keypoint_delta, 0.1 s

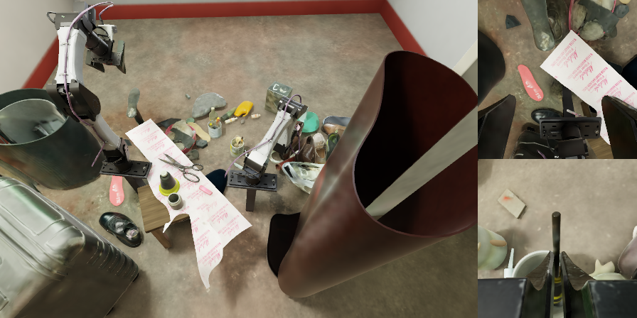R 164 1140 883, -36 42 83, 92 28 26, 6. L -507 650 858, 6 88 47, 99 -1 -12, 87. Camera 1264, 0 84 55, 100 0 0

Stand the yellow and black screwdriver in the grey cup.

R500500500481494495519506505 L500500500500500500500500500
